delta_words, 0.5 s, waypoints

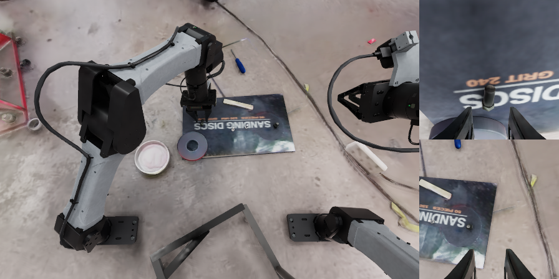R 303 329 224, -18 77 61, 97 6 22, 25. L -23 530 276, 7 95 -32, 100 -9 -3, 30. Camera 567, 1 94 35, 100 -1 0

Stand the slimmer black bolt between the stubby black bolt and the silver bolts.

R tipaway 0 L down 16 ccw 1 open 1
